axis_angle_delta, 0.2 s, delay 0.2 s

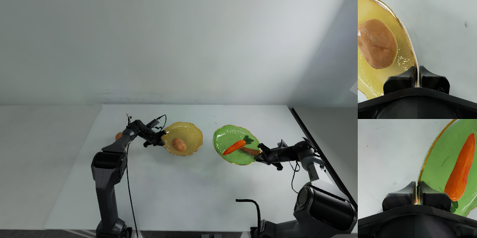R 306 -333 127, 33 39 -86, 56 65 51, 6. L 439 150 61, 16 -49 -86, -27 81 -52, 5. Camera -89 42 851, 67 1 -74, 1 -100 -1

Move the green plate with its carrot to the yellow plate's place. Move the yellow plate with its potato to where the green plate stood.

right position: 0.0 -0.1 0.1; rotation: -0.11 -0.10 -0.99 0.2; gripper: 0.0
left position: 0.2 0.0 0.3; rotation: 0.02 -0.90 0.43 0.9; gripper: 0.0
